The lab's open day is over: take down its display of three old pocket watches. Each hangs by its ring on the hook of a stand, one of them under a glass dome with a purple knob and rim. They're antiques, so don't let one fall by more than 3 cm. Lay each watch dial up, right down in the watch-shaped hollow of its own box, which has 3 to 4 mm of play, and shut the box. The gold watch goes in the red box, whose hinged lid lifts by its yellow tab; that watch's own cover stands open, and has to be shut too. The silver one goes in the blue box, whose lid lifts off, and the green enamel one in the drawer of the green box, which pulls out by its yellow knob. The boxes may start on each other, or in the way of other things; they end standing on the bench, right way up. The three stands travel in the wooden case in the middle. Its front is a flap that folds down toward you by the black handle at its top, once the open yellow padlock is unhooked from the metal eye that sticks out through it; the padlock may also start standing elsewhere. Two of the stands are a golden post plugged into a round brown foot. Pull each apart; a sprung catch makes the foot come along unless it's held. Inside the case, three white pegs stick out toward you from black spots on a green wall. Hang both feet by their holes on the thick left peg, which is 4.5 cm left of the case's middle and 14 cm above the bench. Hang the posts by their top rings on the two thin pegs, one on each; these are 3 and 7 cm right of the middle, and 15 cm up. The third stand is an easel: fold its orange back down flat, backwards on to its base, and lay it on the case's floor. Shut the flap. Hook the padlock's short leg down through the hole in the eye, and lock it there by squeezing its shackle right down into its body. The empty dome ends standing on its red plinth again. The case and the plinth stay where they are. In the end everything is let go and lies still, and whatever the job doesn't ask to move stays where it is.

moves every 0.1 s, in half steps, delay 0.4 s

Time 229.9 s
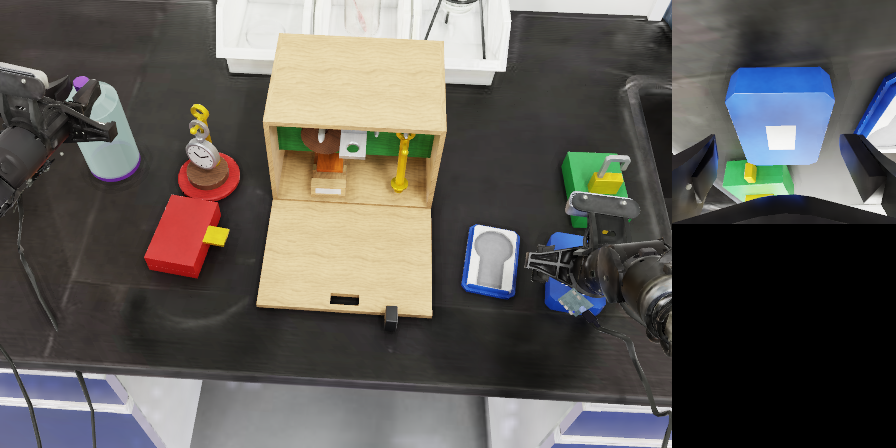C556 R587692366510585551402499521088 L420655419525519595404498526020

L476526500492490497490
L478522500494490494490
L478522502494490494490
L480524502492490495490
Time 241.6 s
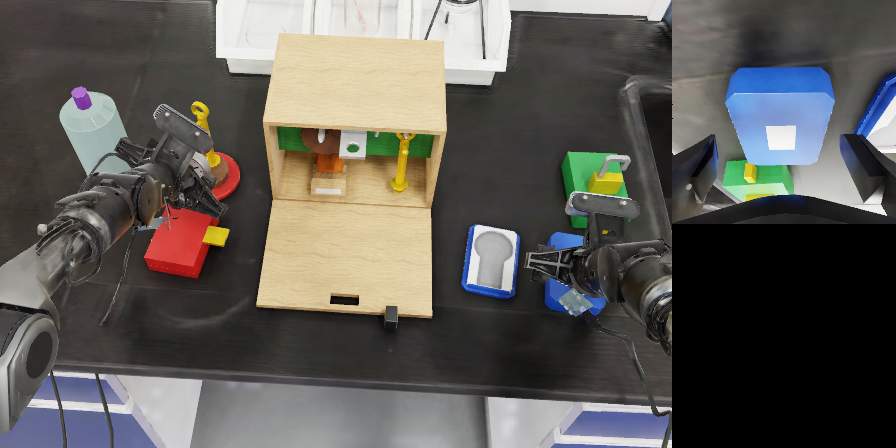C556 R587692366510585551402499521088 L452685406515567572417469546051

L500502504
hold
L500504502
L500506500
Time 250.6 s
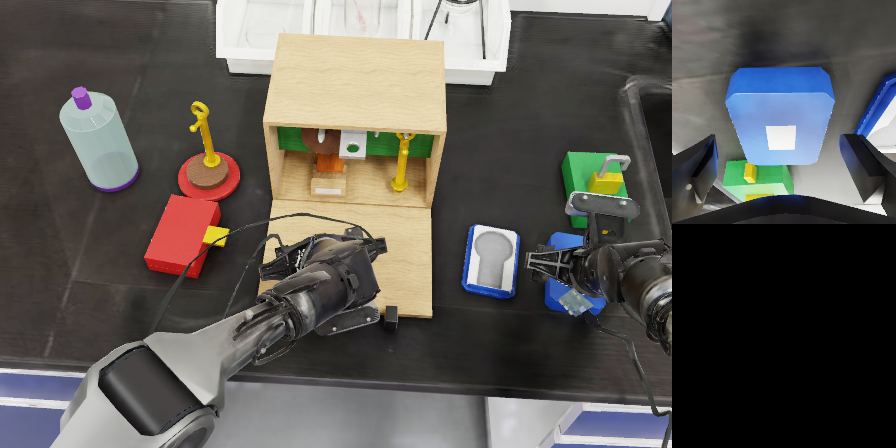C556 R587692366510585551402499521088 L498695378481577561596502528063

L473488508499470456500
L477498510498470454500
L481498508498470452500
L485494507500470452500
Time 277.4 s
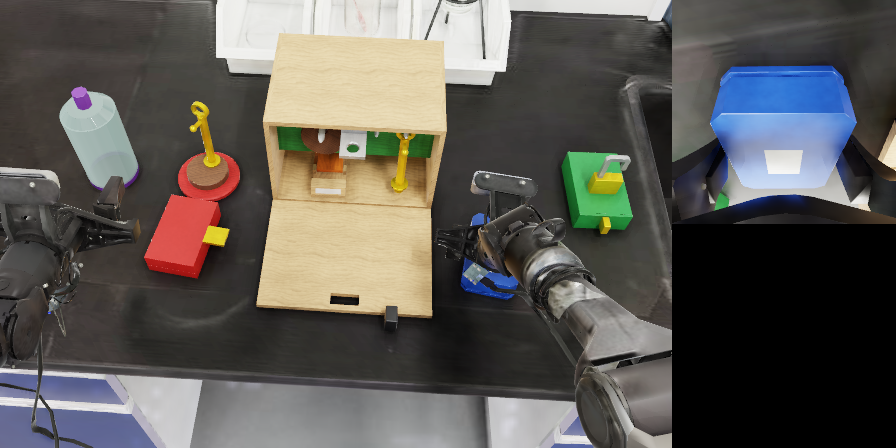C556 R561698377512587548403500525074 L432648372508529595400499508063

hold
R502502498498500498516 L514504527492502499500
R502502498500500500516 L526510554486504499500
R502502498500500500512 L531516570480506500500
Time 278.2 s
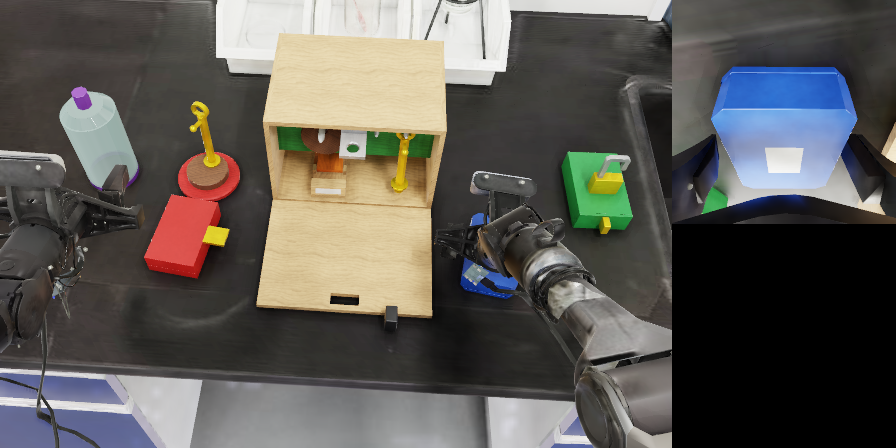C556 R561698377512586549403500524088 L434648379508534594400500509063

L545528559476506502494
L542522549478506502500
L544526545478506502495
L548528544476508502495
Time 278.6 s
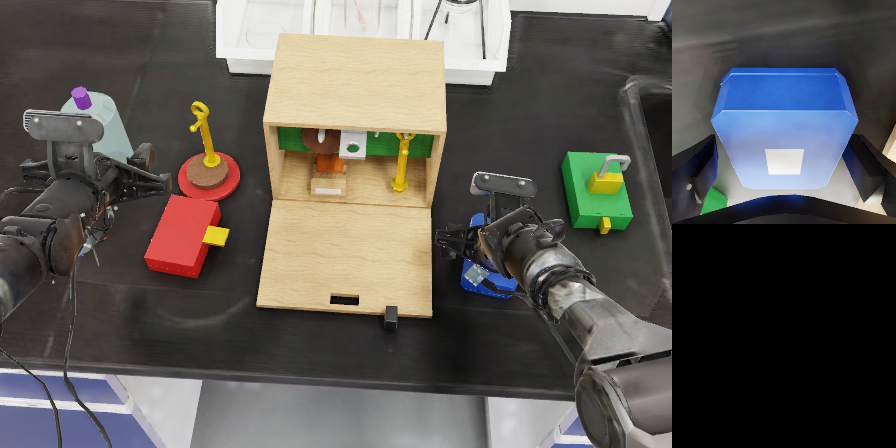C556 R561698377512586549403500524088 L440654391511545589401500512053

L541520535480506502500
L546524531478508504495
L552526528476508502495
L542514519482506501500
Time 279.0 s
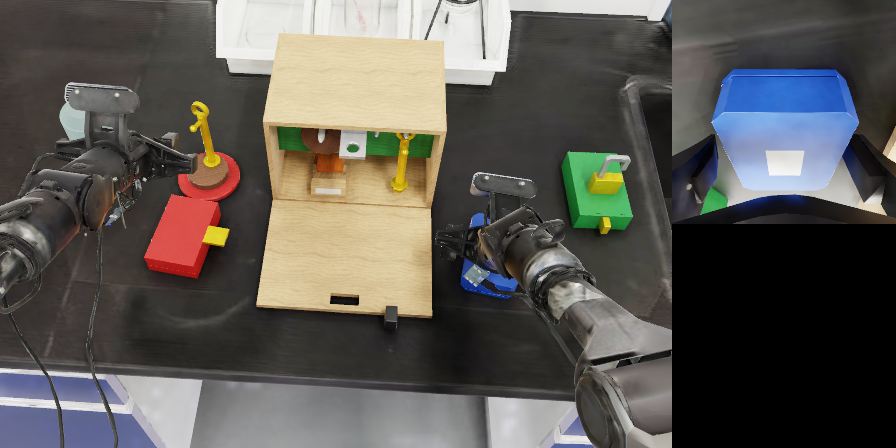C556 R561698377512586549403500524088 L447661401513556582401500515046

L526498502488504501500
L513482493
R497474486 L507470491
R494448472 L505466492
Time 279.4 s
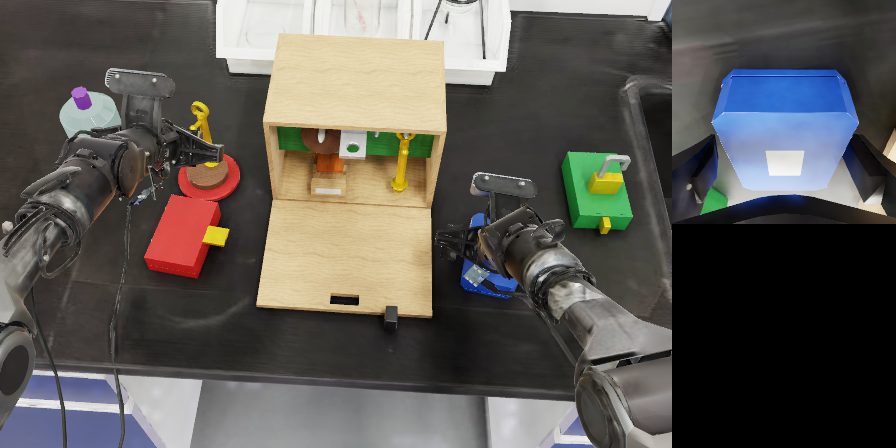C556 R561698377512586549403500524088 L453669407514566573402500519041

R500424476512490505500 L505468490
R505412486525482510500 L505470490
R504438496523482508500 L505470492
R512438503531484508500 L506474494
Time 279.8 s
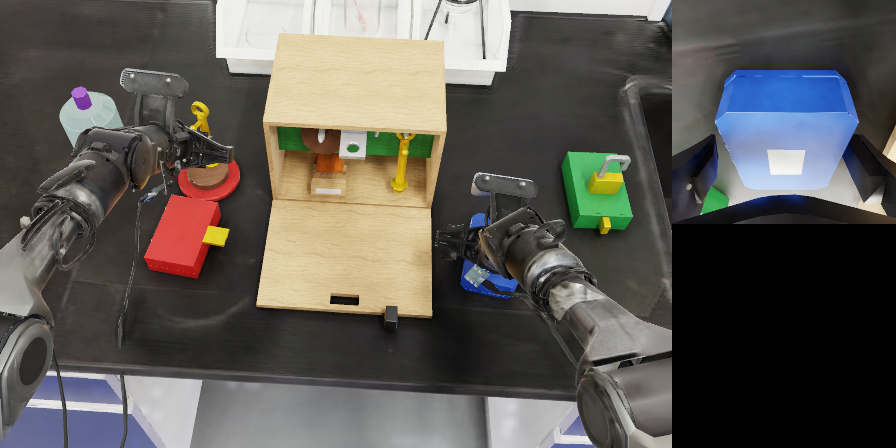C556 R561696375512586549403500524088 L454671408514568572402500519041

R516434503537484507500 L504482496
R510446505531486506500 L502494498
R517436507534488503500
R520428502540488503500
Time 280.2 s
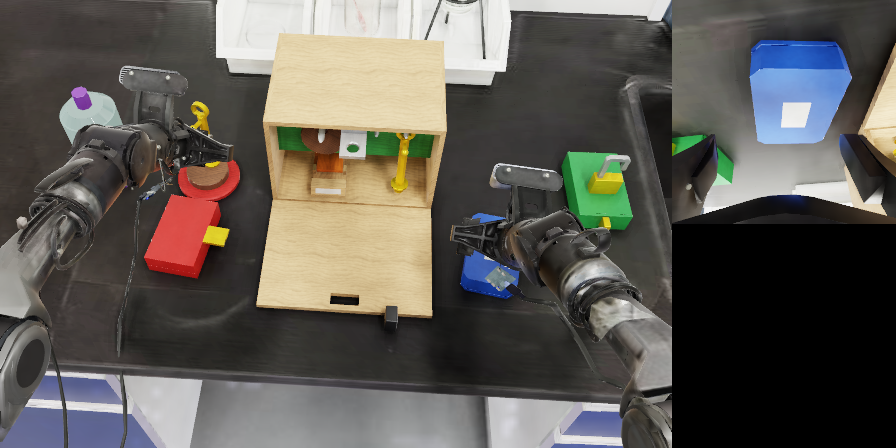C556 R564684373506581558402495517088 L455668407515568572402500520041

R518436501536490501500
R526430500540494499500
R530426496542498497500
R530432496540498497500
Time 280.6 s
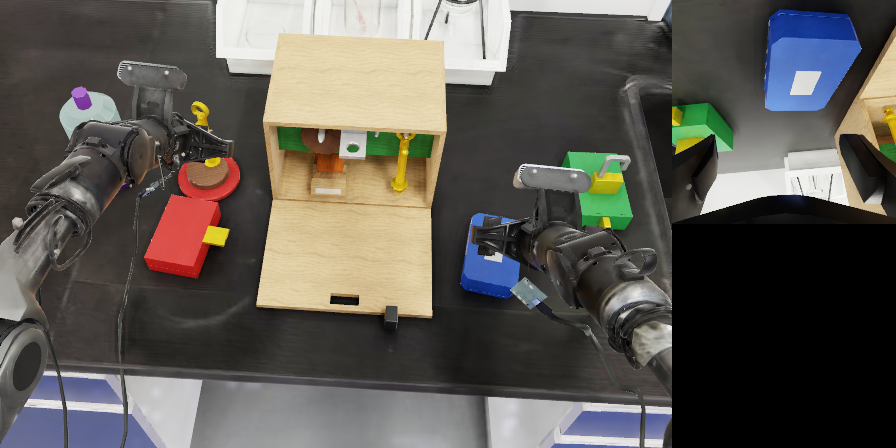C556 R568675371500571570401492509088 L455666407515568572402501520041

R534428493542500495500
R535428491540502495500
R537432491540504493500
R526448500530504496500
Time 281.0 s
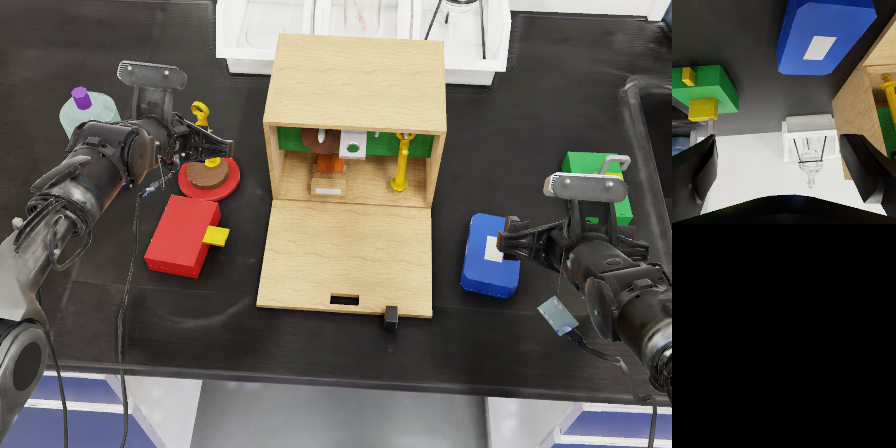C556 R573665367499558582400493504088 L455666407515568572402501520041

R522456500528504496500
R520462498524506498500
R522464498524506498500
R520464500522506498500
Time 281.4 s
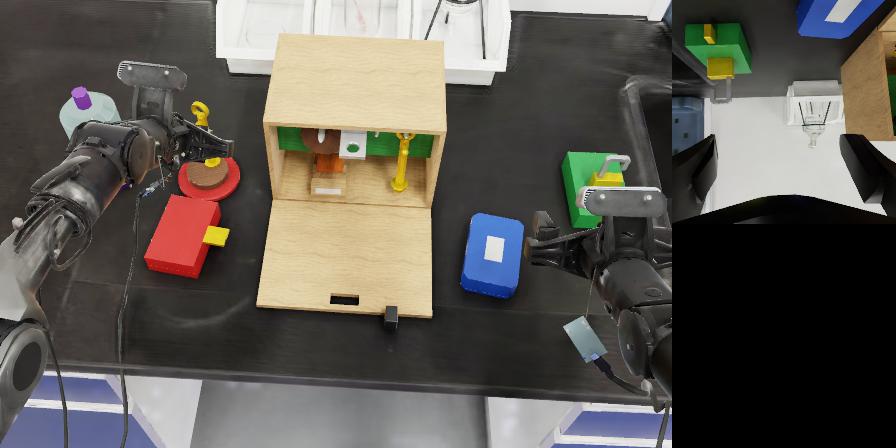C556 R579656364502545590400497504088 L455667407515568572402501520041

R518468505520506498500
R517472507520504498500
R517474507518504499500
R515474507518504499500
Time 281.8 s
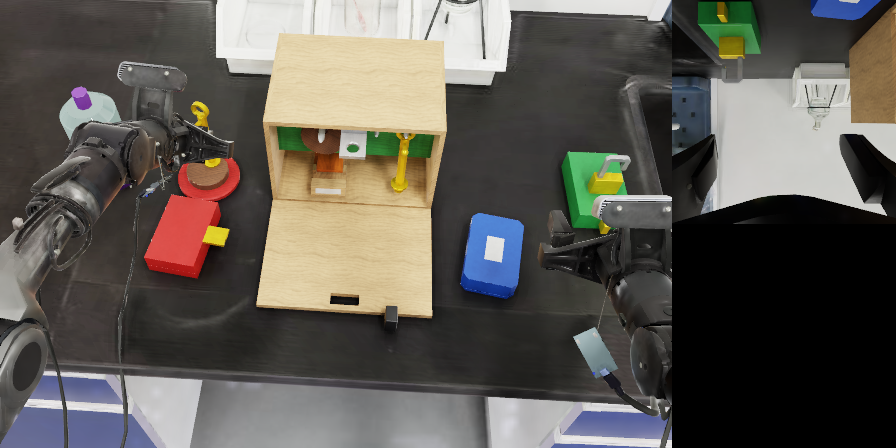C556 R581652361504538592400499505088 L455667406515568572402501520041

R513474507518504499500
R511476509516504499500
R509482511514504499500
R507486513512502501500
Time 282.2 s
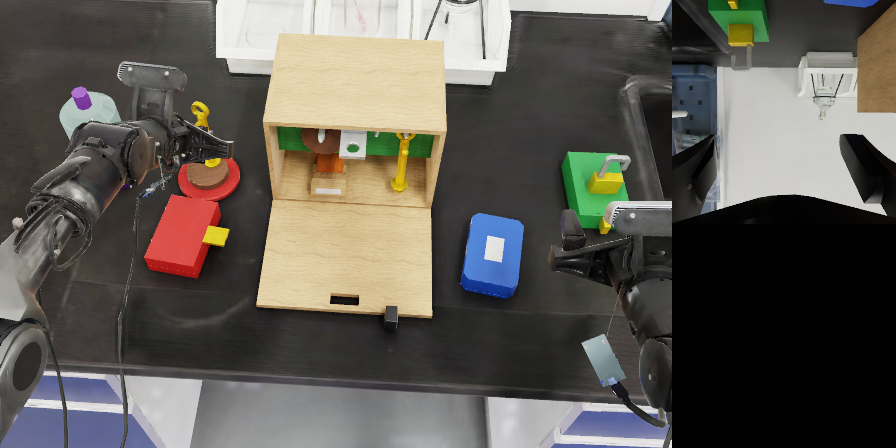C556 R584650359506534594400500507088 L455667406515568572402501520041

R505488516512502501500
R505488516512502503500
R503488516510502503500
R503492514508502503500
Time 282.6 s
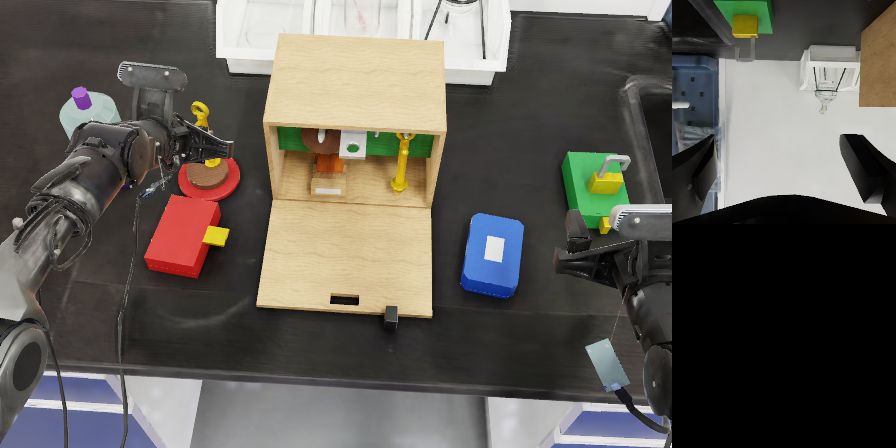C556 R584649359507532595400502506088 L455667406515568572402501520041

R503498512
R503500510
R502498506
R502494504
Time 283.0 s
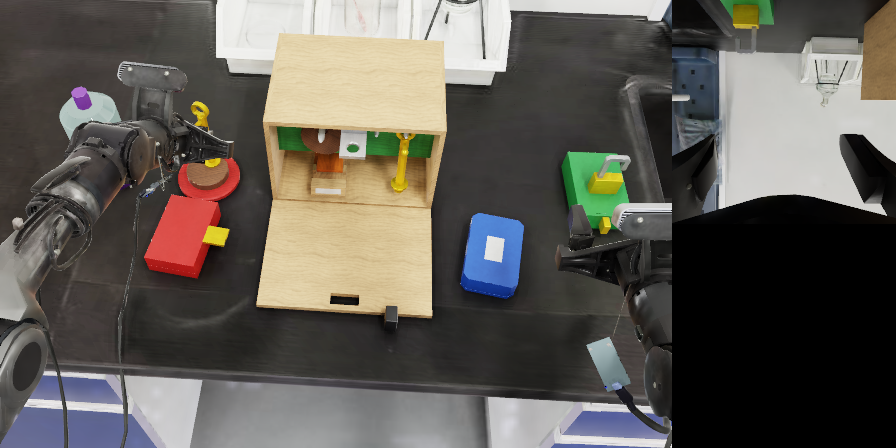C556 R584647360507528596400502507088 L455667406515568572402501520041

R502494502
R500496502
hold
hold
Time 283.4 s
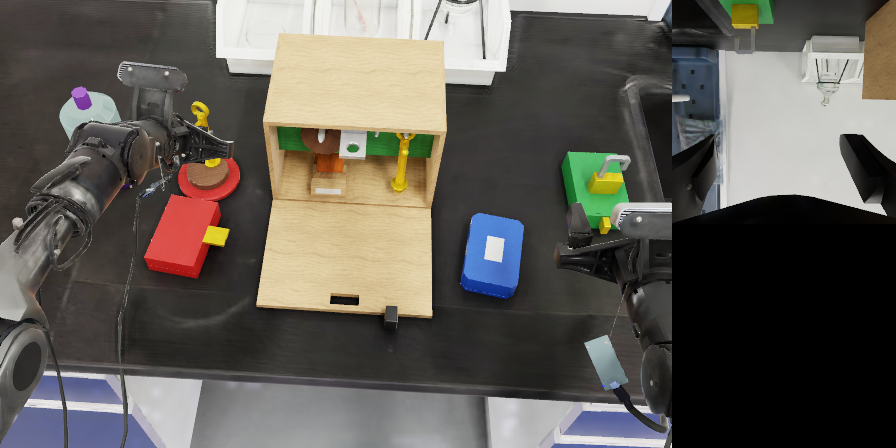C556 R585647361507527596400501507088 L455667406515568572402501520041

hold
hold
L503512516
L508526531500498500500
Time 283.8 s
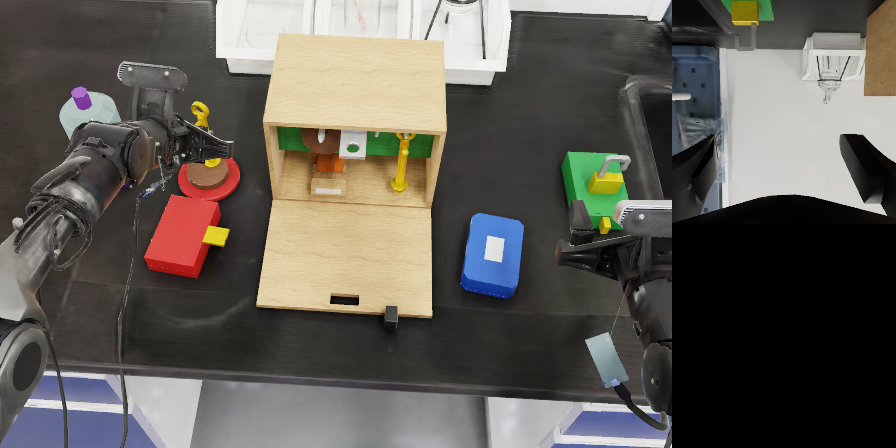C556 R585647361508527596400501508088 L455667406515568572402501520041

L509536543
L512538547
L510536549
L508532550
L505522542
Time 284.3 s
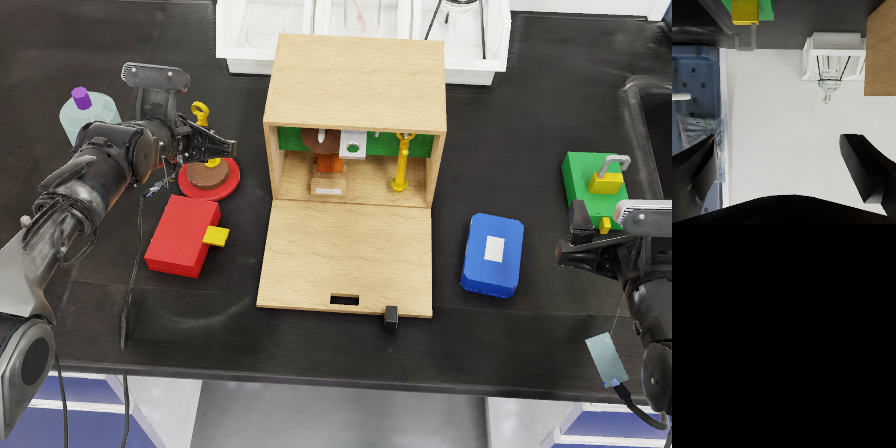C556 R585647361508527596400501508088 L456671410515568572402502519041

L504512532
L501498518
L499486508
L498480504
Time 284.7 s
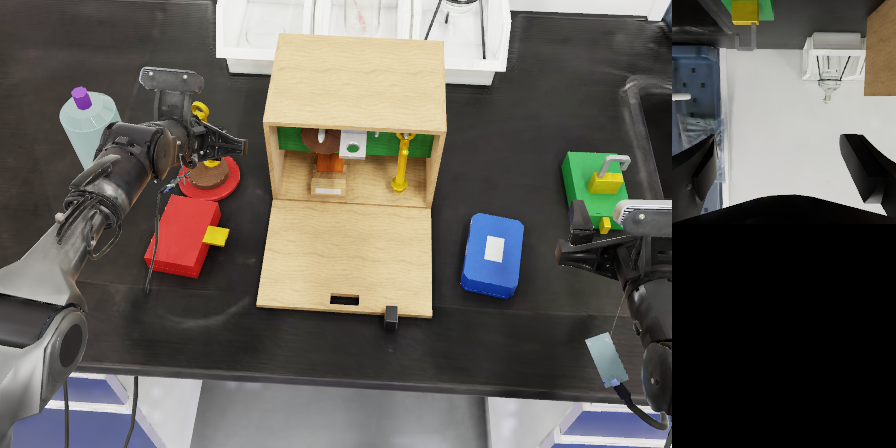C556 R585647361508527596400501508088 L458680418515568571402502519041

L498476502
L498478502504500502460
L498478502504500502460
L498480502504500502475
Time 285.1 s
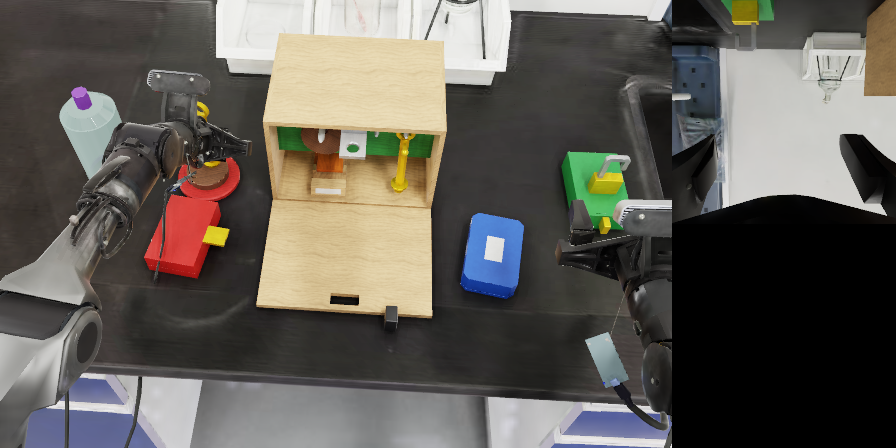C556 R585647361508527596400501508088 L458682420515569571402502519041

L500482502504500502490
L500484502504500500490
L500484502504500500490
L500468500
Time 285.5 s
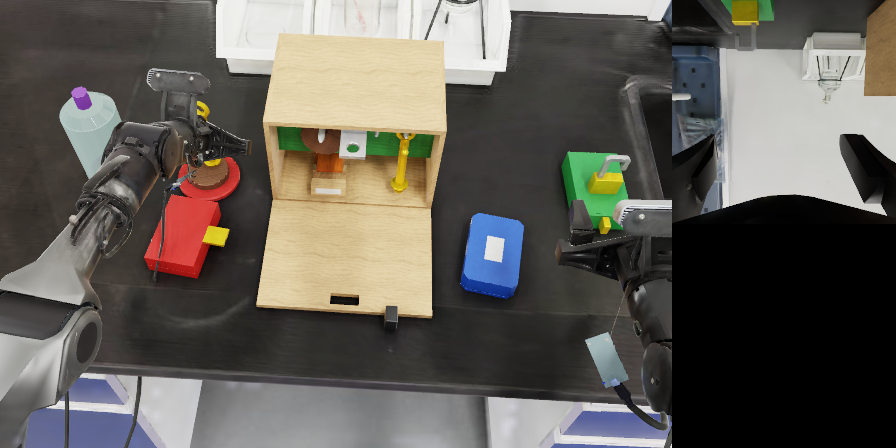C556 R585647361508527596400501508088 L458682420515569571402502519012

L498456500
L507436487500498498490
L516420477
L527430454498496494490
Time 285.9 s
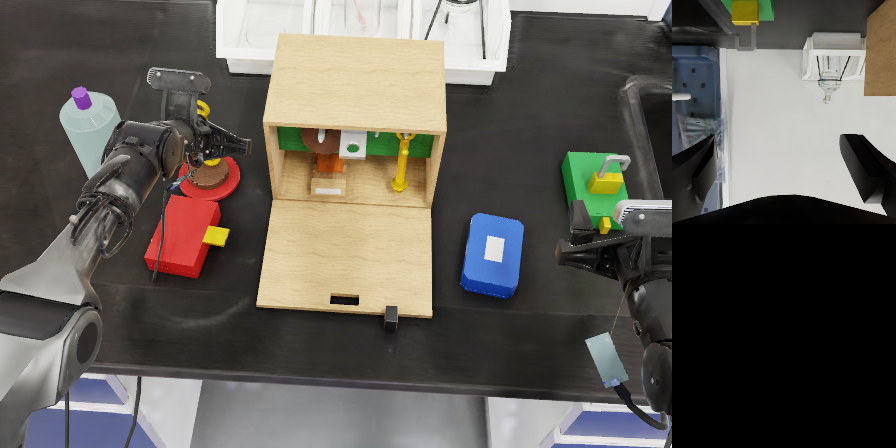C556 R585647361508527596400501508088 L458681420514569571402501519012

L537446437495496492490
L539470429493496492490
L536492425492496495490
L534500425492496495490
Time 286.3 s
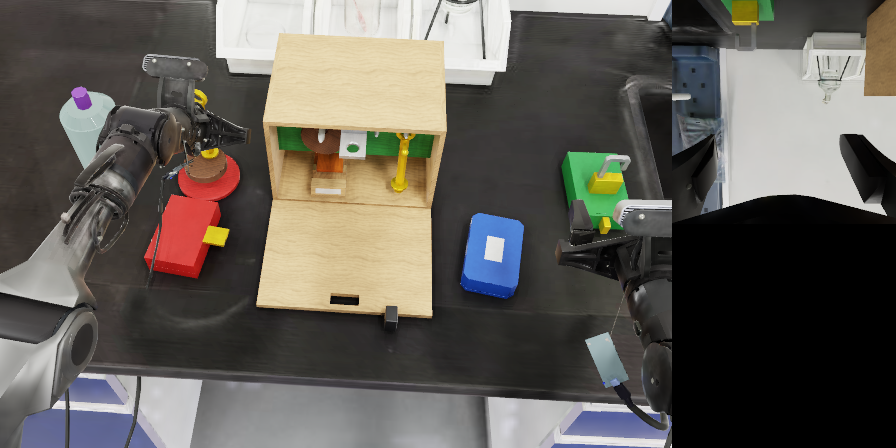C556 R585647361508527596400501508088 L459670416514569571402502517012

L532500425492496495490
L538504425492496497490
L542508427492496499490
L547514428492496499490
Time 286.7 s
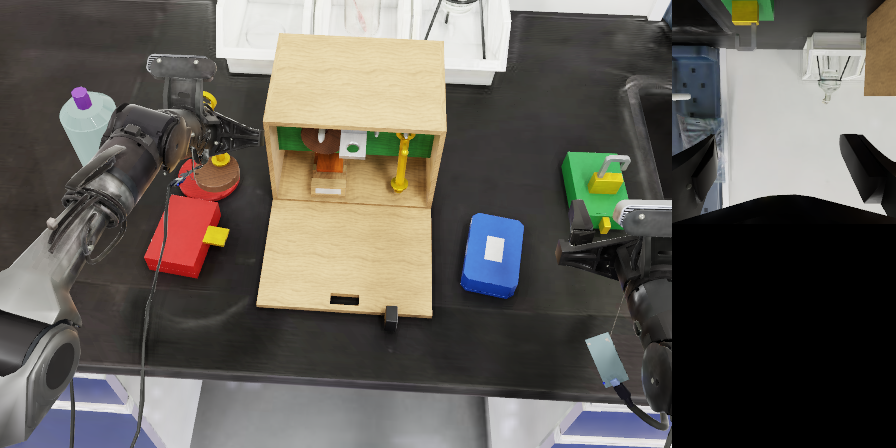C556 R585647361508527596400501508088 L465665405515572568401506515012

L553520434492496501490
L557524437492494505490
L558528439490494507490
L562532447493492509490
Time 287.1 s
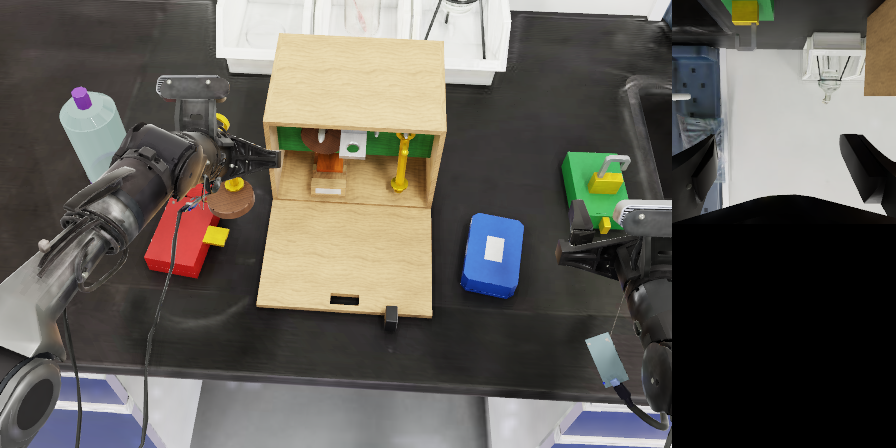C556 R585647361508527596400501508088 L473662391515574566401509512012

L565534455495490512490
L565532461499488512490
L569536483503484514490
L571544505505482514490
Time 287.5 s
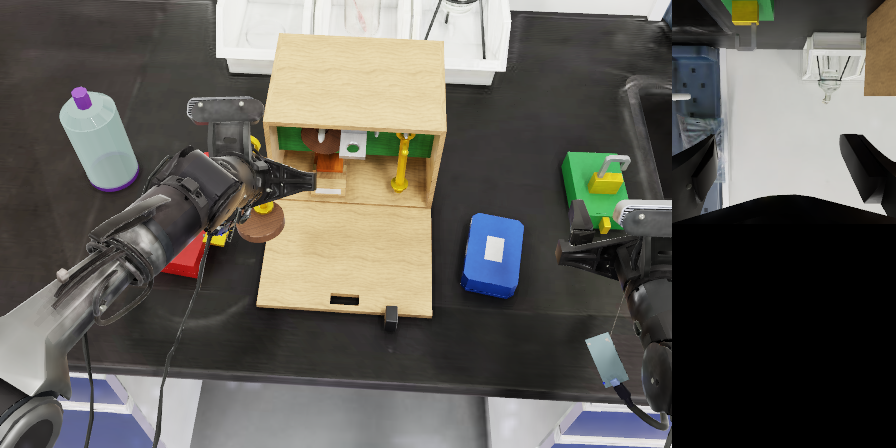C556 R585647361508527596400501508088 L484660381513574565401510509012

L564548517505482516490
L552560522507482517490
L540562523507482517490
L528560524507482515490
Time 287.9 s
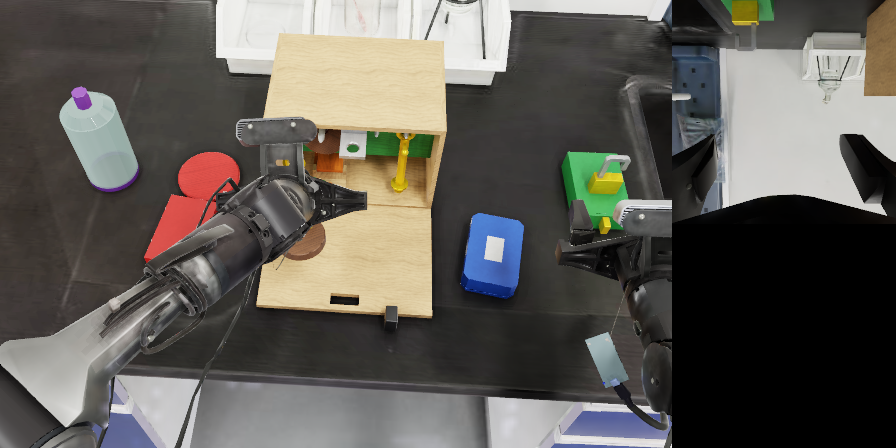C556 R585647361508527596400501508088 L498660376509572569400509503012

L510546519505486516490
L491544513503490516490
L479544510503492516490
L475544508503492516490
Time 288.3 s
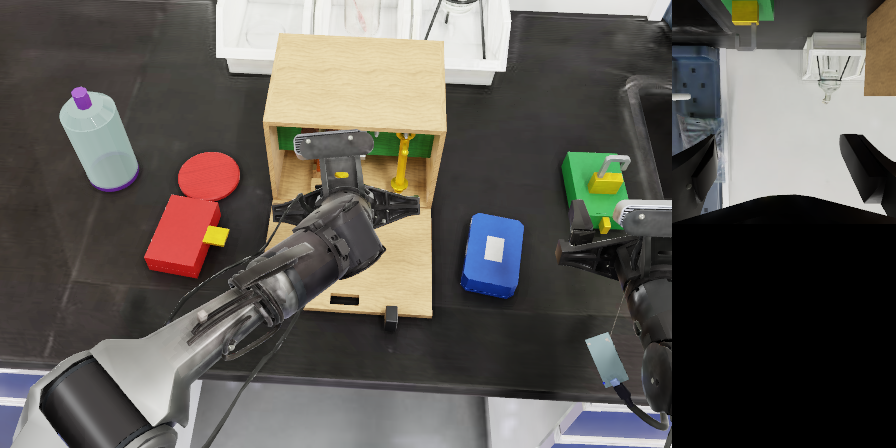C556 R585647361508527596400501508088 L511667379503569572400508497012

L477546508501494516490
L478542506499496518490
L478540504499498518490
L478540504501498518490
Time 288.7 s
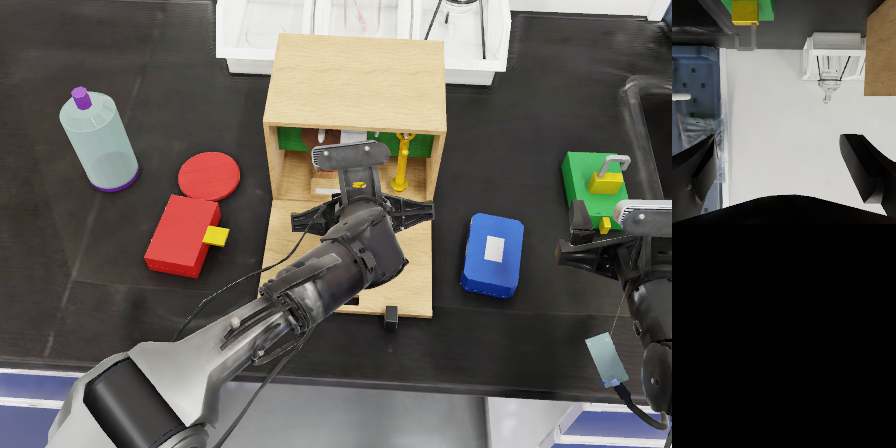C556 R585647361508527596400501508088 L512671380501568574401509494012

L478540504501498516490
L476540504501498516490
L476536504499496518490
L476532504499496518490
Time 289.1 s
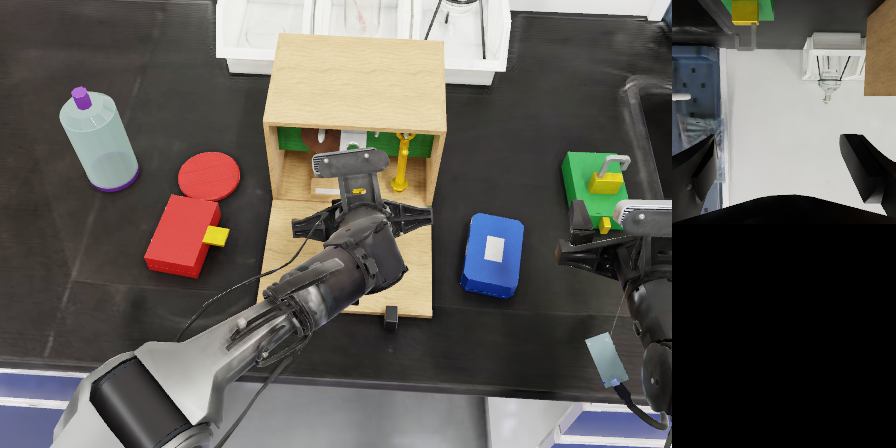C556 R585647361508527596400501508088 L512674380501568573401508493012

L474526504499496518490
L474520504501496516490
L474516504501496516490
L474516504501496516490
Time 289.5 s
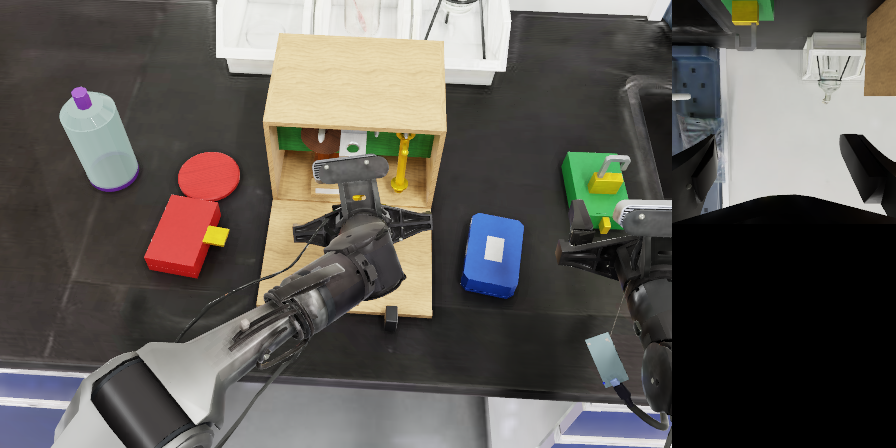C556 R585647361508527596400501508088 L513676380501568573401508494012

L476516502501496516490
L480516500499496512490
L488512499498498506490
L494506498
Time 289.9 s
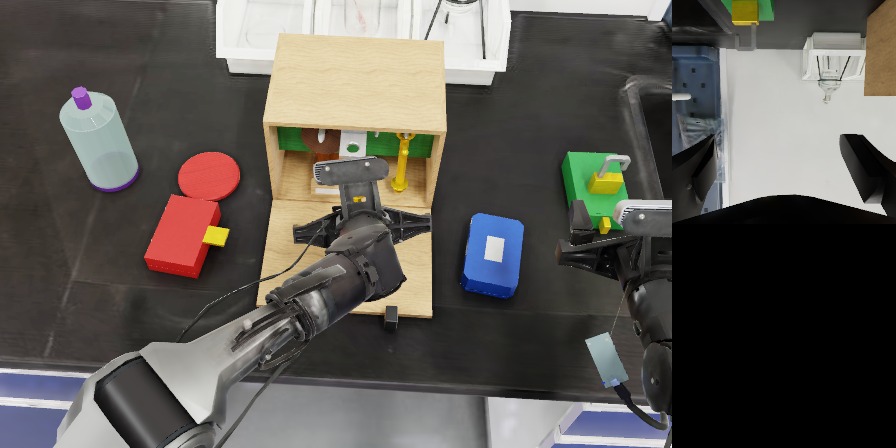C556 R585647361508527596400501508088 L512677381500567574400506494012

hold
hold
hold
hold
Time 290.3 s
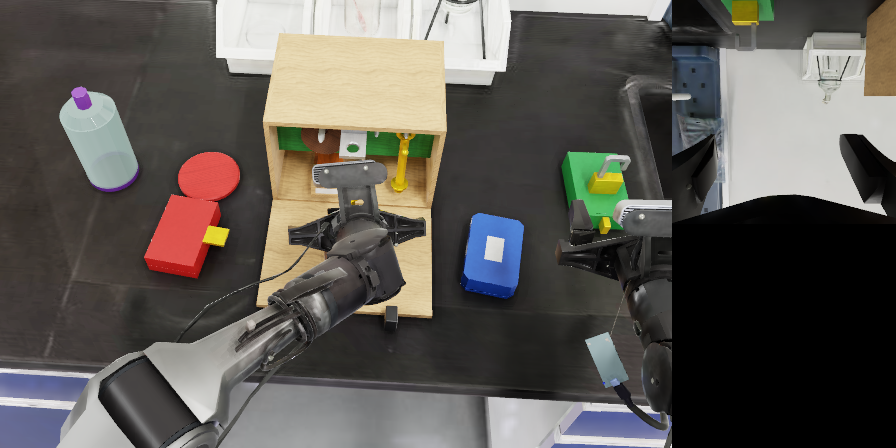C556 R585647361508527596400501508088 L510679380496568573400501493012

R488506473500500504492 L500498500500500500532
R474512446499500510492 L500498500500500500532
R464516425499500514489 L500498500500500500524
R471506438501500510493 L500498500500500500505
R485498463
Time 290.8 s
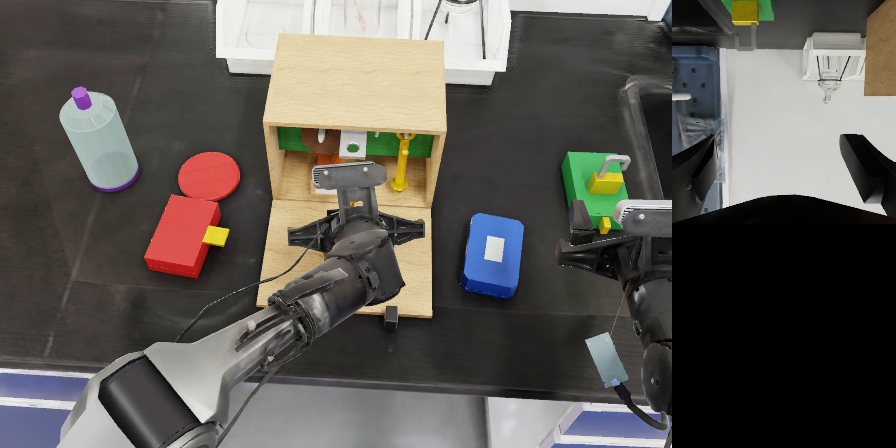C556 R585647360508527596400500508086 L510679380495568573400501493018

R495496484
R471506490504498504492
R443518490505494510492
R423526490507492513490
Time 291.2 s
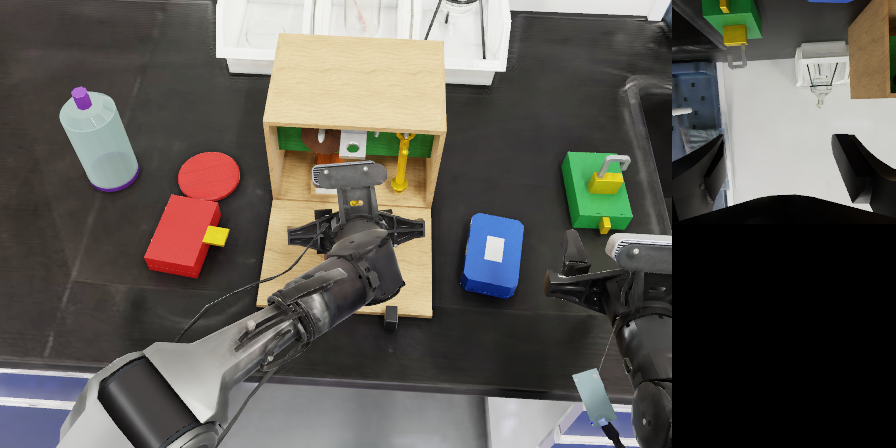C556 R580649351506529595401493508075 L510679381495567574400501493042

R447522492505496510494
R448526506504496504491 L501488488
R443530520504498502493 L500476474
R430534529504496500500 L501468464
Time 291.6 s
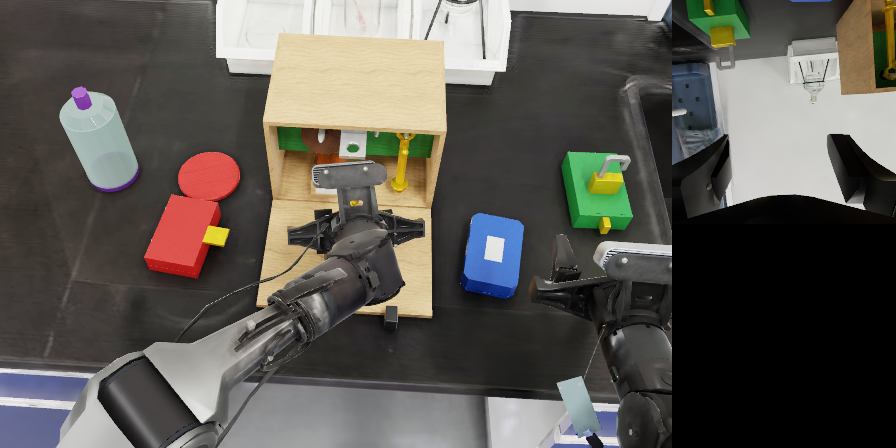C556 R572650350502526596401487506066 L510679381495567574400501493042

R444522524 L502476468
R444518522506498498495 L488476473498502502500
R440522523508498497495 L474472478496506504500
R430530523508500495500 L464464481496508506500
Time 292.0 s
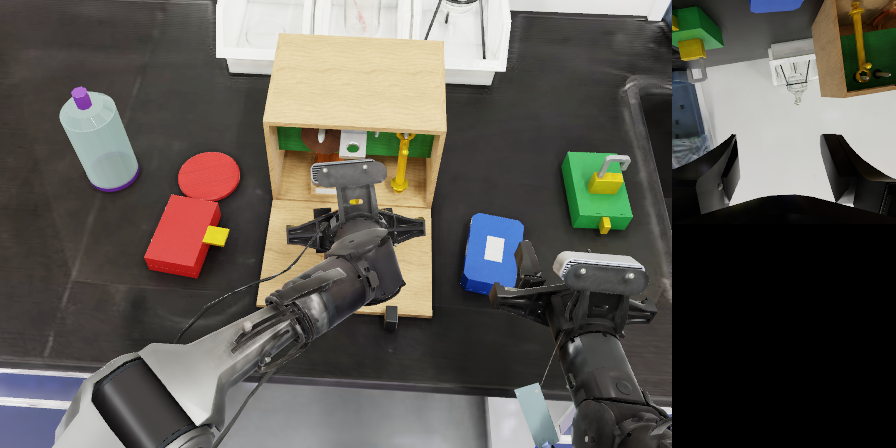C556 R562655352499525597401483504057 L510675378496567574400502493042

R443522516506498496500 L473472486498508506500
R445524510508500493494 L461474491498512506500
R440528509507500491494 L449476494497516508500
R430534507507500489500 L437472495497520508500
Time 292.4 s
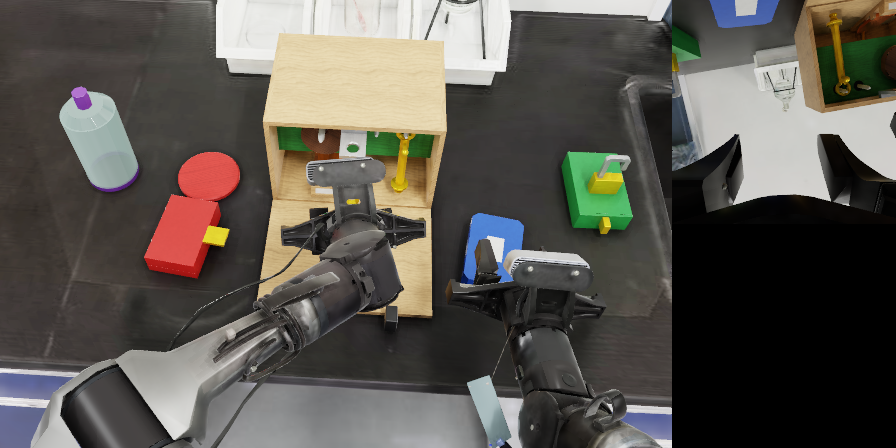C556 R553659355499524597402483503052 L508669374496567574400501494042

R442524504507498489500 L452480498498516506500
R444522504509500489500 L451484492500518506500
R438524505509500487500 L449486488500518506500
R430530503511500485500 L442486482499522508500
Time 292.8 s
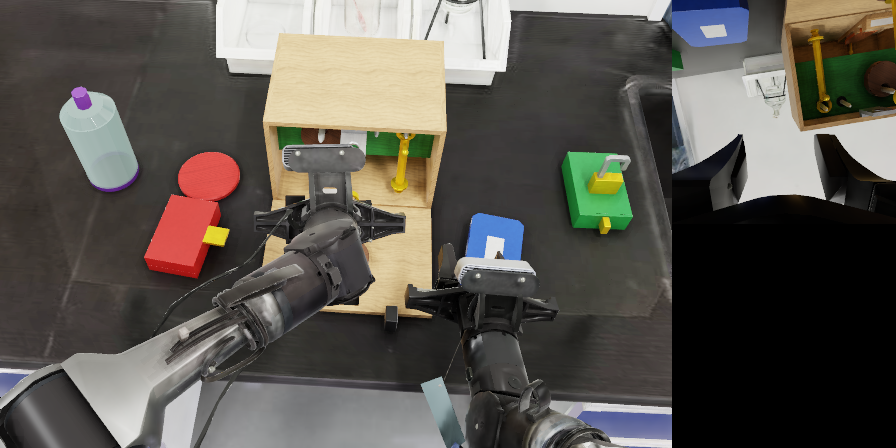C556 R542667358500523597401485503047 L499660373499567574400497501042

R442520500509498487500 L457490487498518506500
R443514512511498489494 L455500485500520504500
R438510527513498489494 L448510482500522502500
R429510536515496489500 L442514476500528500500
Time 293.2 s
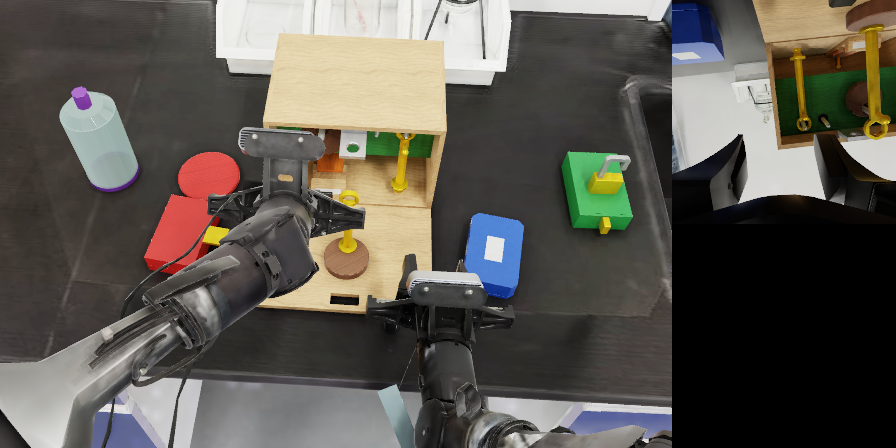C556 R532673358502521598401491504047 L489653371503565576401493509042

R446504524511496491500 L461514485500522498500
R448496534511494491500 L465520495504518494500
R450488550513494493500 L466530501505518488500
R443486563517492493500 L460536501507520483500
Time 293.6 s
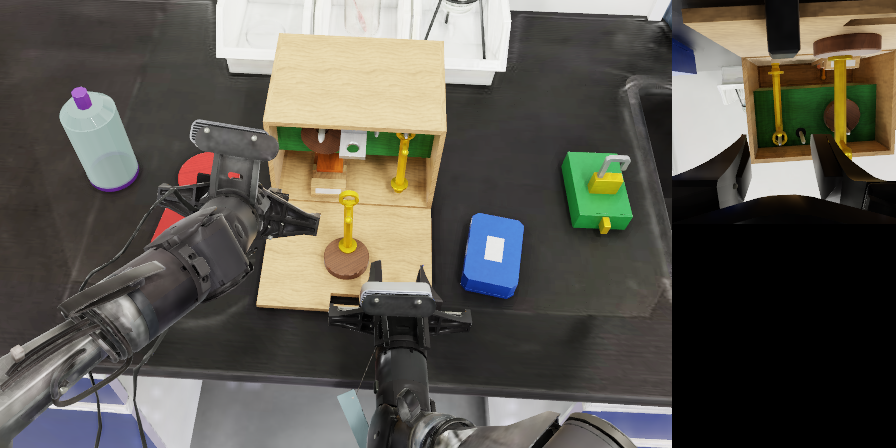C556 R521680362503517599400496504042 L477648367508564576402490519042

R454482550516492495500 L470532504505516484500
R474478528512494495500 L465522513512508479500
R487470513508494495500 L456516521520502476500
R490464507508494497500 L450512526524500474500
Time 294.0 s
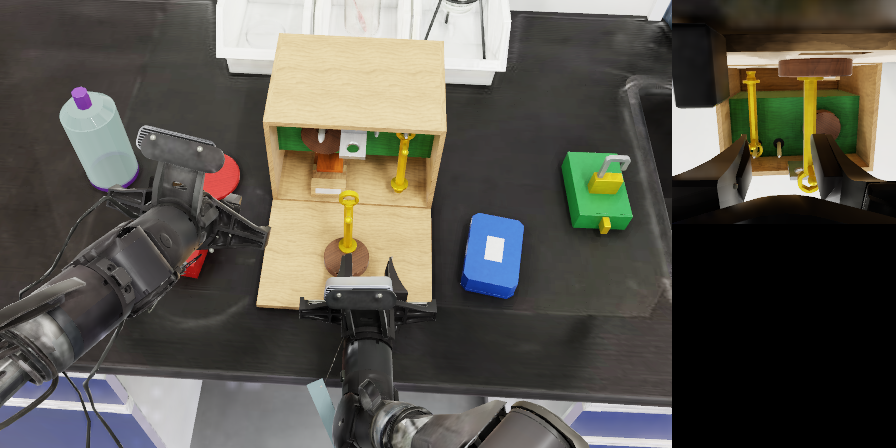C556 R514683367502513599400498502042 L468648366514562577404490526042

R492462507508494497500 L448508528524494476500
R492464507508494497500 L452502530522490478500
R492464505508494497500 L448498532525486482500
R494466504506494498500 L442496535525482482500
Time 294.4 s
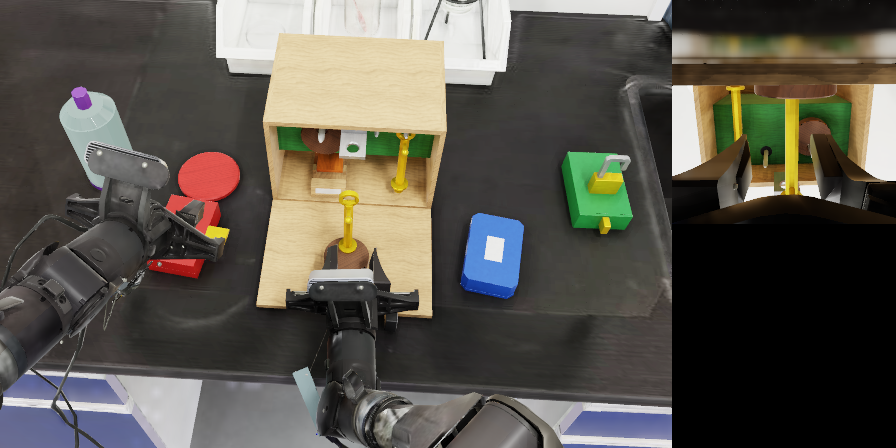C556 R511686371502511599400500502042 L456650366520554582404494528042

R494470502506496500500 L458496531521486482500
R498480500 L460496527519484485500
R500494498 L462496525519484485500
L460498523519484486500
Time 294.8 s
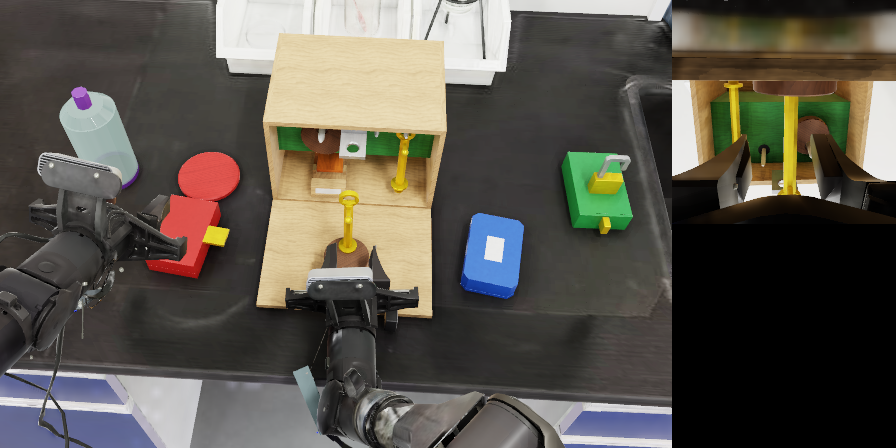C556 R510684372500510600400501500042 L447649368519545587403495524042

L460496523517484487500
L464496523515486489500
L469496520515486489500
L471496520515488489500
